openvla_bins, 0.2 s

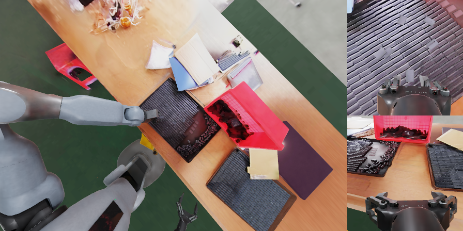R 112 541 676, 43 -61 66, 83 56 -3, 103. L -101 11 785, 32 2 95, 19 98 -9, 46. Camera 829, 1 -10 -100

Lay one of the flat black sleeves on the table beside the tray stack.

128 128 128 128 128 128 255 128 128 131 128 128 128 112
